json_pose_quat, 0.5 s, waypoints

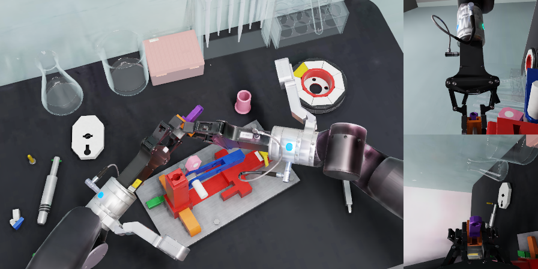R 532 -1 179, 45 87 -17, 9 -24 -97, 22. L 547 26 174, 55 -80 25, 10 -24 -97, 23. Camera 93 86 1089, 42 -10 -90, -23 -97 0
{"right": {"position": [0.532, -0.001, 0.179], "rotation": [0.607, -0.758, 0.111, -0.211], "gripper": 0.022}, "left": {"position": [0.547, 0.026, 0.174], "rotation": [0.215, -0.198, 0.579, -0.762], "gripper": 0.023}}

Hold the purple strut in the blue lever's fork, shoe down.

{"right": {"position": [0.532, -0.002, 0.179], "rotation": [0.606, -0.759, 0.110, -0.213], "gripper": 0.000}, "left": {"position": [0.542, 0.033, 0.172], "rotation": [0.215, -0.197, 0.578, -0.762], "gripper": 0.029}}
